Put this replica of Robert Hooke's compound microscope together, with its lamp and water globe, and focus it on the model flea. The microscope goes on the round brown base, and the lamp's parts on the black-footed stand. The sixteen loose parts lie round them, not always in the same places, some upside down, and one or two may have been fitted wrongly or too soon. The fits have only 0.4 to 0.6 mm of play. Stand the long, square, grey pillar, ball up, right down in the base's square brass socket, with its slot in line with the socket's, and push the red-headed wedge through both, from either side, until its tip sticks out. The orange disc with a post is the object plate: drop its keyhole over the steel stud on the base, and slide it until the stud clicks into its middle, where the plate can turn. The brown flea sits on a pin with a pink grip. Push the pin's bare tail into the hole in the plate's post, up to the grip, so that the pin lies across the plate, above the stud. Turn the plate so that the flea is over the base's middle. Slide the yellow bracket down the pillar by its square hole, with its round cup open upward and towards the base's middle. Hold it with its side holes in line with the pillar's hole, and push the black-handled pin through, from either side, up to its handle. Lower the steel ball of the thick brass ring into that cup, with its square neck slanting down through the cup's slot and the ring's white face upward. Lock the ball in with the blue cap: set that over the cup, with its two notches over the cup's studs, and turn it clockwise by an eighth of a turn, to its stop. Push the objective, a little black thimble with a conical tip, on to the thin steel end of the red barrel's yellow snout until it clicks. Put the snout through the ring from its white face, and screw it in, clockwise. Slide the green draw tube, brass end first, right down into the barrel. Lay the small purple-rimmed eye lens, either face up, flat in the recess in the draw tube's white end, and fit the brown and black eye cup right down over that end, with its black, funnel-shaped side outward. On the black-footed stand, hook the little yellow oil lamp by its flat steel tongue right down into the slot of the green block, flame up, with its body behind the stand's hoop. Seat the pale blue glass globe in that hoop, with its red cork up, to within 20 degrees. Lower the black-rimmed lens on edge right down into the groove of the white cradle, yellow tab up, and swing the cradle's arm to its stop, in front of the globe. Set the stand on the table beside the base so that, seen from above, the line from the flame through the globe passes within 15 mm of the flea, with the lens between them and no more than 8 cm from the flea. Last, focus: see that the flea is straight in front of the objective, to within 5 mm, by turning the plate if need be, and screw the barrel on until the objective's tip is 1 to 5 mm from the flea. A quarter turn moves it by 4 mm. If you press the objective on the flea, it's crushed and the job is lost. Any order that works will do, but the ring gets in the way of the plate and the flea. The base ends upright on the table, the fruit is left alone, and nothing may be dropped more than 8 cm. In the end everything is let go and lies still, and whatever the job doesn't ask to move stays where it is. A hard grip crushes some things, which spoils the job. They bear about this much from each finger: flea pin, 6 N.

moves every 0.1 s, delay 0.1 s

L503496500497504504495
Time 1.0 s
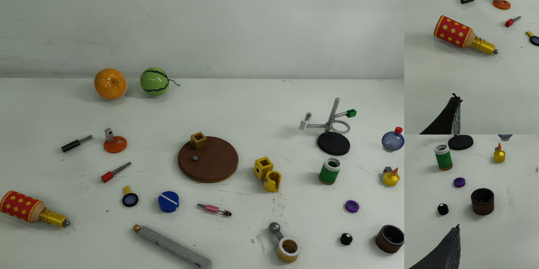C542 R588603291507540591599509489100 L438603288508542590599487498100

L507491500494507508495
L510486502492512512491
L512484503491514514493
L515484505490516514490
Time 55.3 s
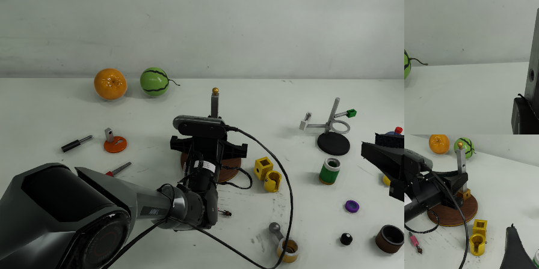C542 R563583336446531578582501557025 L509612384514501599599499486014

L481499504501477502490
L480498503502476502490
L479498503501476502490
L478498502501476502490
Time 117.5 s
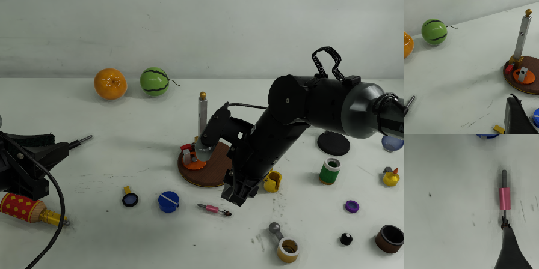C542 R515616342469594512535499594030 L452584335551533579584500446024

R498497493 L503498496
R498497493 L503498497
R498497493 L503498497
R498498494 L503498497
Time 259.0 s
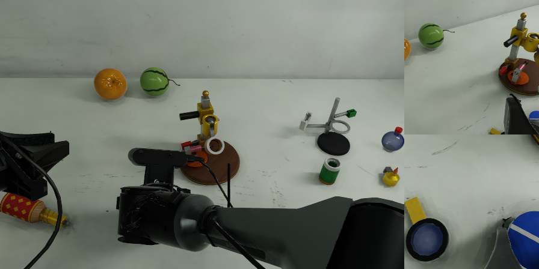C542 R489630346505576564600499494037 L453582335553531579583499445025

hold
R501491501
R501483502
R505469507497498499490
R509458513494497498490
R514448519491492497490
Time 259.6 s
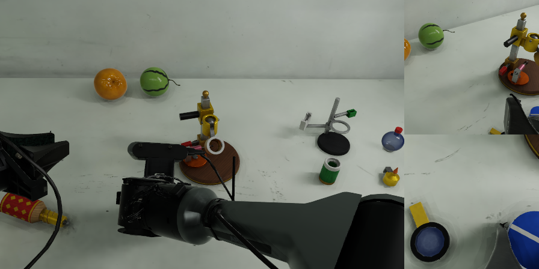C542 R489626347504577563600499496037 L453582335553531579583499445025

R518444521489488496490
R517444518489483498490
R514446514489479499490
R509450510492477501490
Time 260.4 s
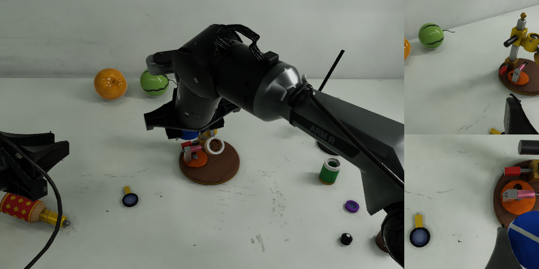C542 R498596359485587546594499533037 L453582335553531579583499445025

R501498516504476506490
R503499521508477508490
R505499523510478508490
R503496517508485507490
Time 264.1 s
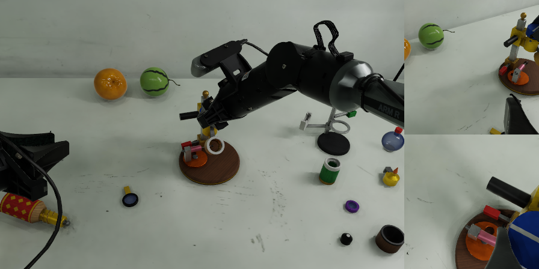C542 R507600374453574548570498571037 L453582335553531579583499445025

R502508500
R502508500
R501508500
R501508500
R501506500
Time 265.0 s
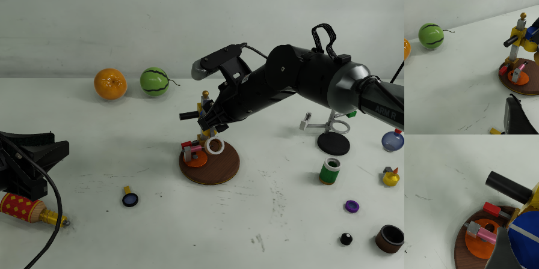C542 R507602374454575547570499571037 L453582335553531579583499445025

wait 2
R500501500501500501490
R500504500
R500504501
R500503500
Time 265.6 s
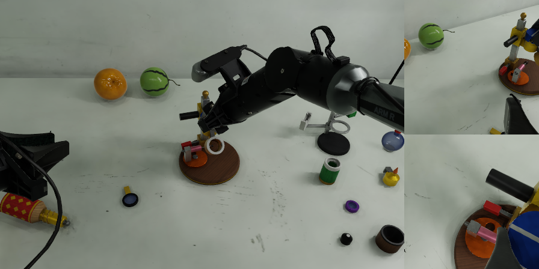C542 R507603374454575547570499571037 L453582335553531579583499445025

hold
hold
hold
hold
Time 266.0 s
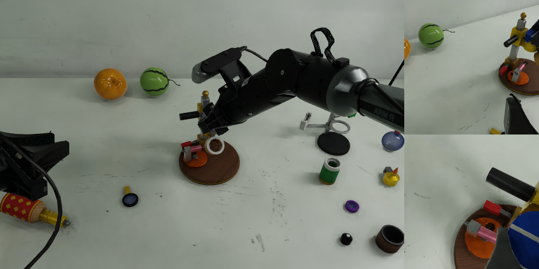C542 R507604374454575547570499571037 L453582335553531579583499445025

hold
hold
hold
hold
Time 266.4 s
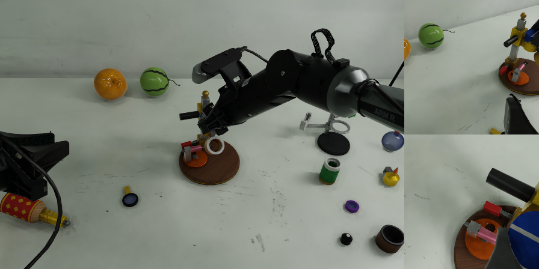C542 R507604374453575547570499571037 L453582335553531579583499445025

R500502499
R500503499
R500505498499502499490
R500505497499504499490
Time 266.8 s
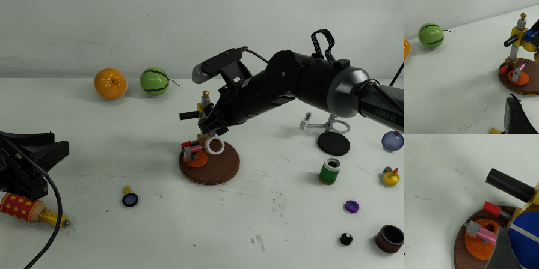C542 R507604374453574548571499571037 L453582335553531579583499445025

R500505497499510500490
R500505498499515500490
R500505498499518499490
R500505498498519499490
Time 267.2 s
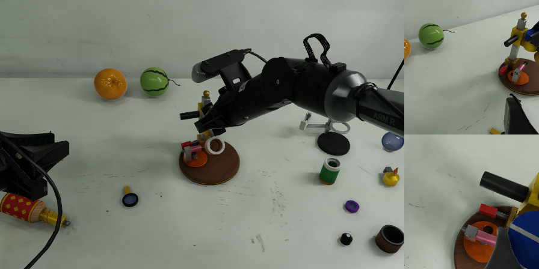C542 R507604374458574553579500562037 L453582335553531579583499445025

R500505498498520499490
R500505498498520500490
R501505498499520500490
R501505498499520499490
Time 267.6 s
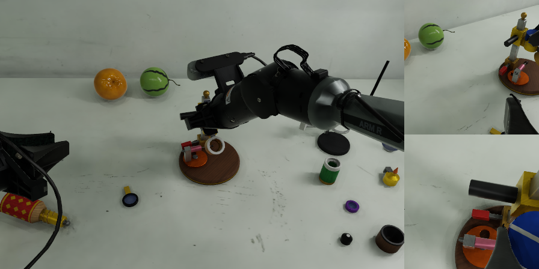C542 R508604374471574561590501543037 L453582335553531579583499445025

R501505498498521499490
R501505498498522499490
R501505498498522499490
R501505498499522499490
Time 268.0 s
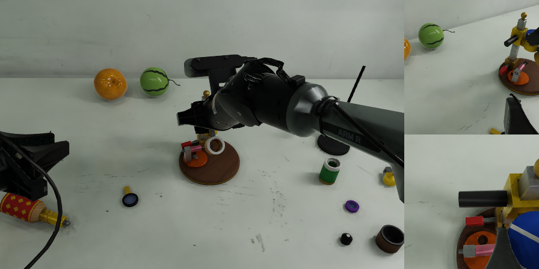C542 R508604374484574566598502522037 L453582335553531579583499445025

R501504498499521499490
R501504498499520499490
R500504498499514498490
R500504498499508498490
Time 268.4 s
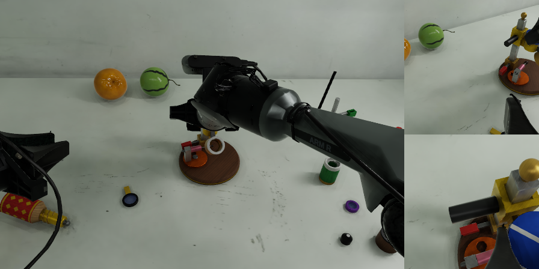C542 R508604374498574567600502500037 L453582335553531579583499445025

R500504498499503498490
R500504498
R500504498
R500504498
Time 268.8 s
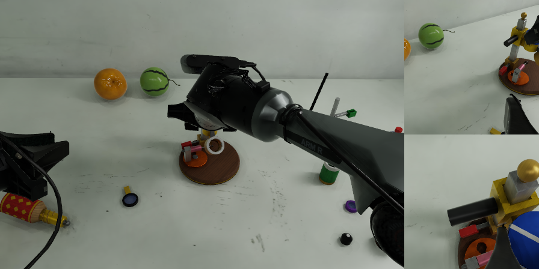C542 R508604374501574567600502497037 L453582335553531579583499445025

R500504498
R500504499
R500503499
R500503499
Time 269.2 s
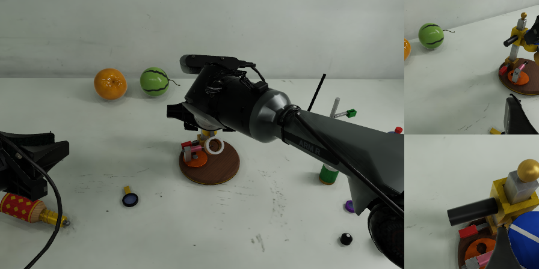C542 R508604374502574567600501496037 L453582335553531579583499445025

R500503499
R500503499
R500503499
R500503499
R500503499
R500502499
R500502499
R500502499
R500502499
R500502499
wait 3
R500501500500500500514 L496499507503498505500
R499500500500500500514 L491499513506495510500
R500499501501500500516 L485498520509493516510
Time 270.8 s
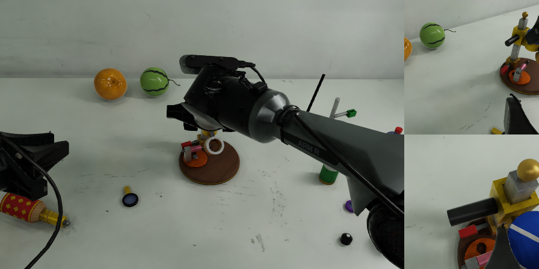C542 R508605373503575567600500496044 L453583335551531580584501446025

R500489504503499501505 L481497525510491519510
R499473506505499502500 L480497525509491521511
R498464506505498503500 L479498524507491522507
R498454504506498503500 L479500522505491522510
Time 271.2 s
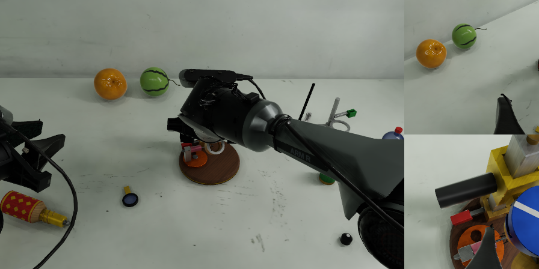C542 R508610372506577564600498494054 L447583342537533587586523454038

R498446502506498503500 L480502520503492523507
R498450503506498503500 L482505517501493523510
R498458505506498504500 L483508514499494523507
R498467506506498504500 L486511510496496523510
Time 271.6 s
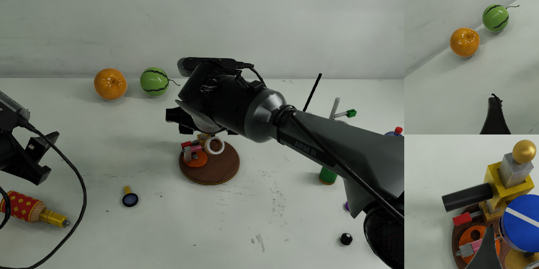C542 R508603371506577564600497494054 L441586347521539590580546461050

R499471506505499503500 L488513508494497523507
R499471507505499503500 L492514504491499522506
R499471507506499503500 L495516502489501521500
R499477506505499503500 L500518498488504519500
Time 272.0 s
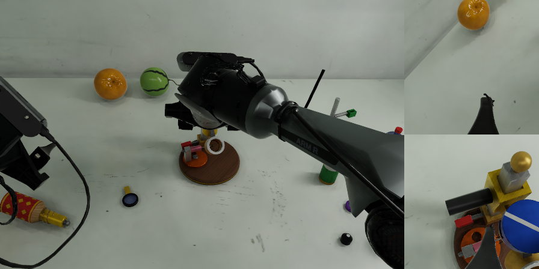C542 R508601371505576565600498495054 L437591349507550586568561459060

R500484504503499502500 L503519495487506518500
R500490504 L507520492486508516500
R499496502 L510520490485509516500
L511522489484511515500
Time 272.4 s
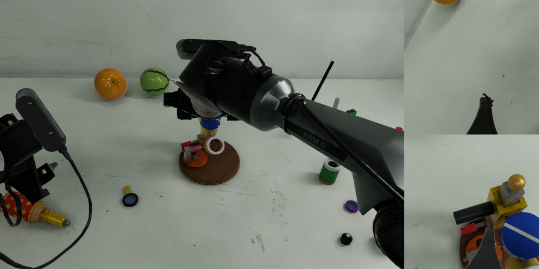C542 R507596372503574567600500496054 L438600346500566575550565443060

L511524487483511514500
L509524486484511514500
L506524486485510515500
L501522487486510517500
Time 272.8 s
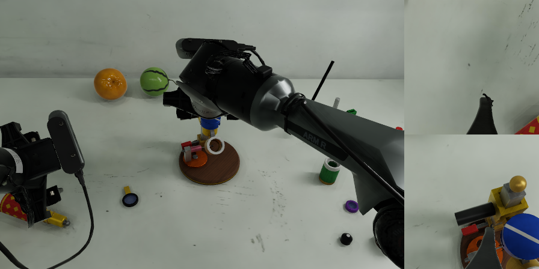C542 R507596372503574567600500496054 L441608341498578563536559428060

L498520487487510518500
L496516488487509519500
L494514489488508519500
L492511491489508520500
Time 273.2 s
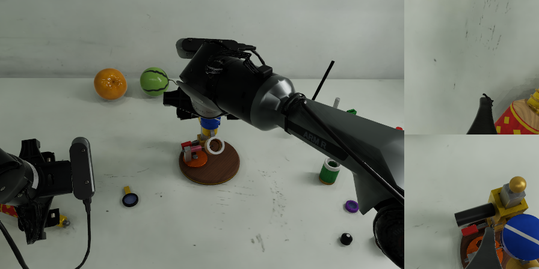C542 R507596372503574567600500496054 L441616335487587548515550414060

L490509492490508521500
L488505494491508521500
L487503495492507522500
L486499497493507523500
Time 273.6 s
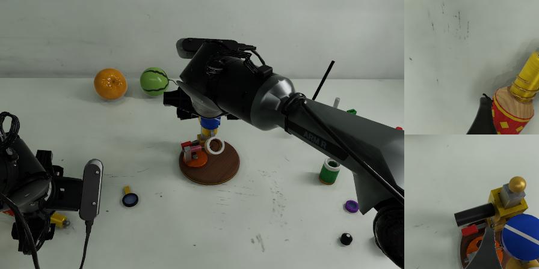C542 R507596372503574567600500496054 L438619333474588540499542409060

L486497499494507523500
L487493502496507522500
L489491504497506520500
L491490505499505517500
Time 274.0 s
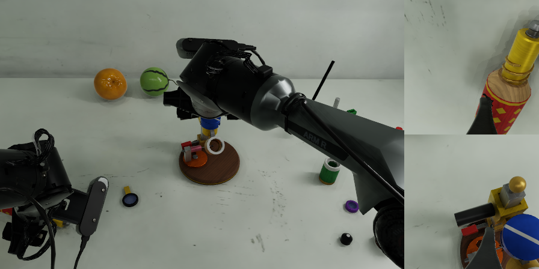C542 R507596372503574567600500496054 L434619331455582536481531407060

L492489505499504516500
L493489506500504515500
L495489506500504513500
L497491505501503509500
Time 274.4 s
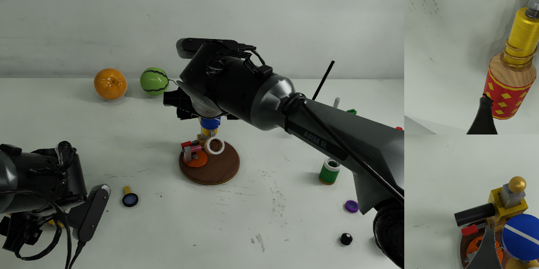C542 R507596372503574567600500496054 L432618332446576537473526407060

L498493504501501505500
L499495504
L499495503
L499495503
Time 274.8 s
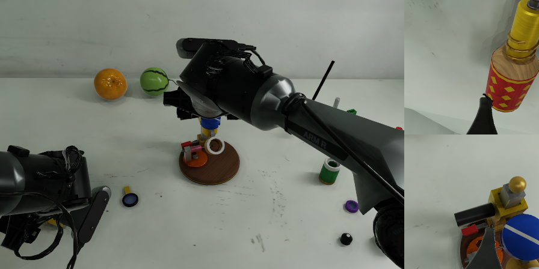C542 R507596372503574567600500496054 L431617332443573537471525408060

L499496503
L500496503
L500498502
hold
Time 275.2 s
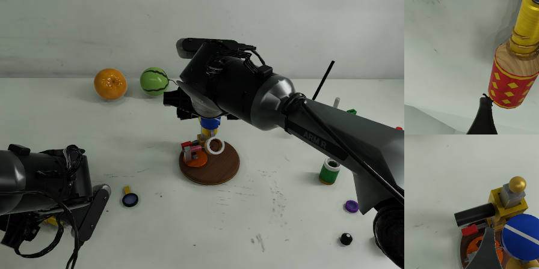C542 R507596372503574567600500496054 L431616333442572538471525408060

hold
hold
L494506504
L489513508
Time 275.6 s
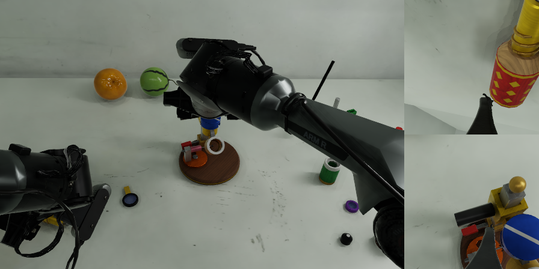C542 R507596372503574567600500496054 L431616333442572538470525408060

L486518511
L486519512
L489516509
L491514507
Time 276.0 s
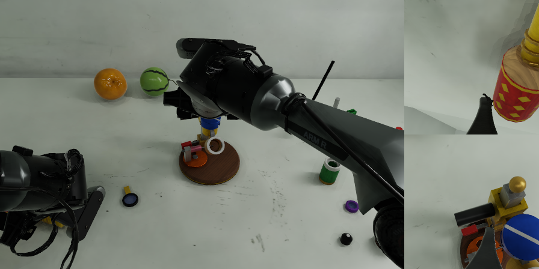C542 R507596372503574567600500496054 L427621336441571538470524408060

L492513506
L493512505
L494511504
L496509503
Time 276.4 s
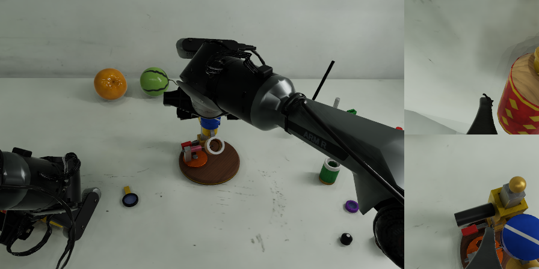C542 R507596372503574567600500496054 L424624338441571538470525408060

L496508503
L496508503
L495508504
L497506503
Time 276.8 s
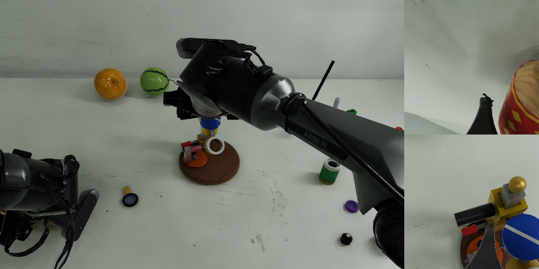C542 R507596372503574567600500496054 L423626339441571538470524408060

L499504502
L500503501
L500502501
L500502501
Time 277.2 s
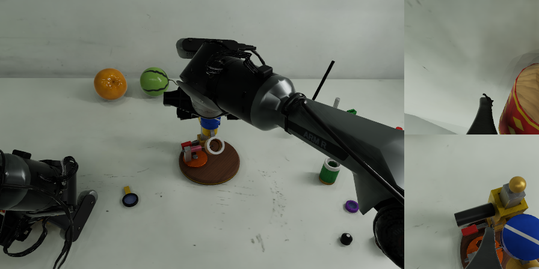C542 R507596372503574567600500496054 L422627339441571538470524408060

L500502500
hold
hold
hold
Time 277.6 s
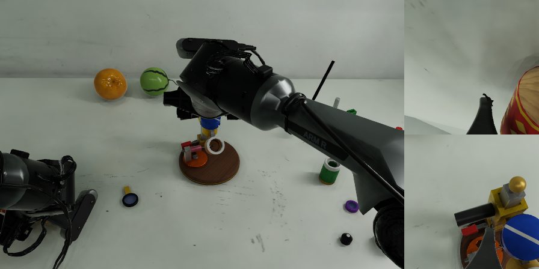C542 R507596372503574567600500496054 L422627340442572538470525408060

L500500499500500500460
L500500499500500500460
L500500499500500500460
L500500499500500500461
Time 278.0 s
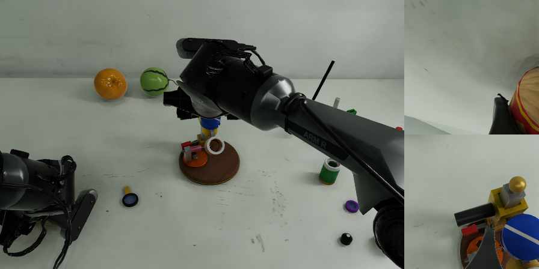C542 R507596372503574567600500496054 L422627340442572538470525408041

L500500499500500500461
L500500499500500500461
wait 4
R515500497497498498495 L501494499
R530501494494496496495 L502487499
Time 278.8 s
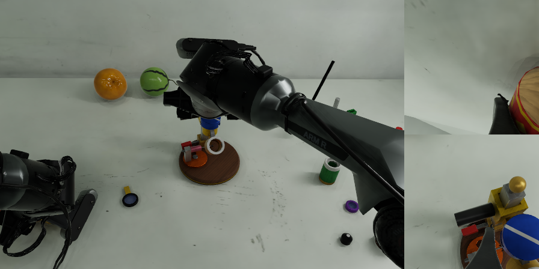C542 R507596372503574567600500496053 L422627339442572539470525408041

R532500494494496496500 L502485500
R534499491493495496492 L507485499501498496490
R534500487492493497492 L512486499502497494490
R538501483491492496500 L517486499502497492490
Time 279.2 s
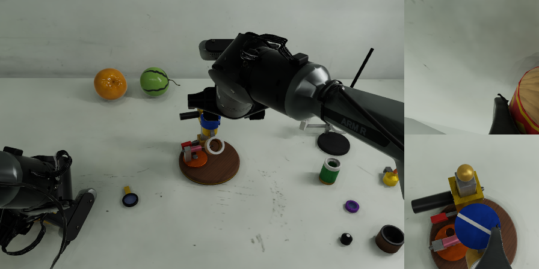C542 R518596369503579561600496500044 L423625338444574537471524408041

R526500488494494498500 L514489502502498494490
R525501486494495498500 L519492502503498491490
R527502482494494498500 L526494501503497488490
R533503477493492498500 L533495500504497484490
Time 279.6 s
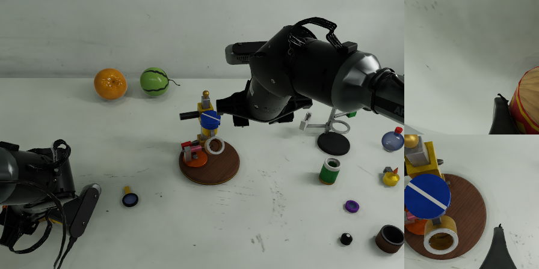C542 R529596365502584554600494506042 L427624336448578536476527407041

R524502485495494499500 L527495502503498487490
R523504483495495500500 L528494503504498487490
R524507479495494500500 L531494503504498486490
R529510474494493499500 L537493502504498483490
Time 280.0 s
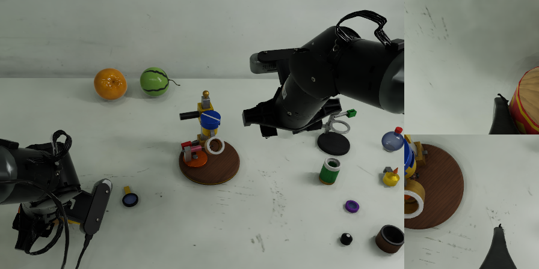C542 R538597358500588548599493513042 L435624335458584535483530406041

R530513473494494500500 L540491502504498482490
R528515472495494500500 L542490503504498482490
R527517472495495501500 L542489503505497482490
R517511481497496501500 L531490505504498486490
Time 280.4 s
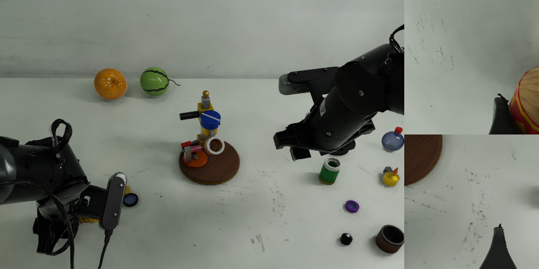C542 R549602349498591542598494519042 L445624333471589535492534406041

R516512481497496501500 L531488505504498486490
R517514477498497501500 L534486505505498485490
R521517471497496501500 L540484504505498483490
R515512479498497501500 L532486505505499486490
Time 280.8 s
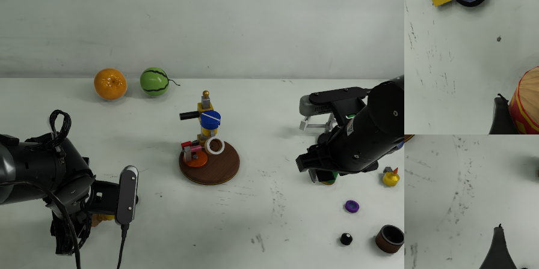C542 R555606341495592538597496523042 L453623332482592536499536407041

R514512479498498501500 L532484505505499486490
R515514475498498502500 L534482505505499485490
R519518469498498502500 L539480504505498482490
R513513478 L532483505504499486490
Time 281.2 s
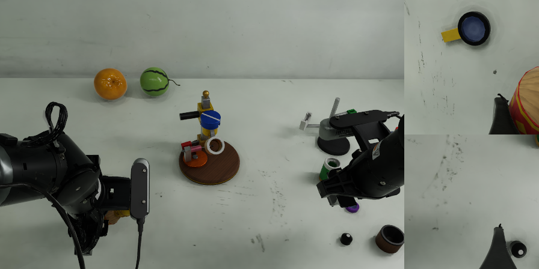C542 R562611331493594534597498525042 L463621331495593537507537408041

R512512478499498501500 L535480506505498484490
R514513474499498501500 L541476505506498481490
R513513476 L539476505506498482490
R507508485 L543480508507496480490
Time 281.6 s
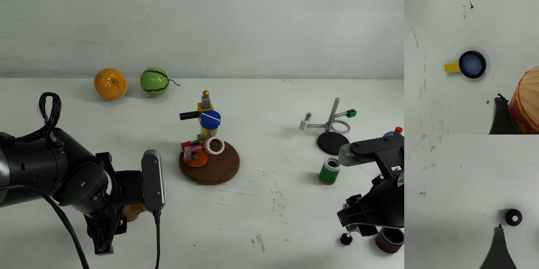C542 R566615324492594533597499526042 L471618331506592539514537408041

R502503495 L545484510508494478490
L548491512509491476490
L548498512508490475490
L545504510506489475490
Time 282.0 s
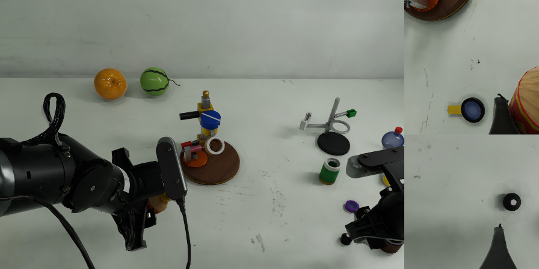C542 R568616322491594533596499527042 L483615333522586546528540413041

L544506508505489474490
L542503506504489474490
L541501505504489473490
L538499503503490473490
